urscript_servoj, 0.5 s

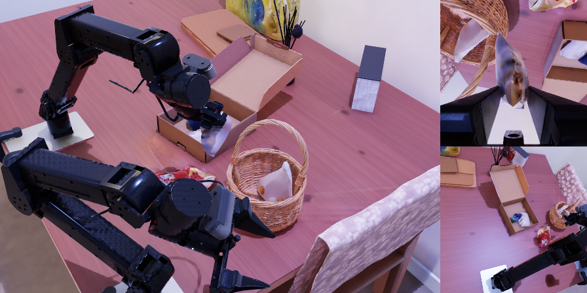R joints -58 25 35 -39 -20 0, 165 -452 200, 74 -49 -46, 62 76 18, 88. L joints -69 127 131 -79 -36 -80, 269 -96 204, 64 3 -77, -24 96 -16, 32. Camera -141 -849 854, 37 67 -64, 87 -49 0
servoj([-1.0052, 0.4444, 0.6088, -0.6765, -0.3559, 0.0048]) # right
rq_move(0) # right
servoj([-1.2038, 2.2089, 2.2924, -1.3812, -0.6274, -1.3989]) # left
rq_move(161) # left

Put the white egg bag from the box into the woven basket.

servoj([-1.0144, 0.4499, 0.6047, -0.6677, -0.3600, 0.0077]) # right
servoj([-1.2895, 2.3314, 2.4504, -1.2628, -0.7785, -1.1464]) # left
rq_move(179) # left
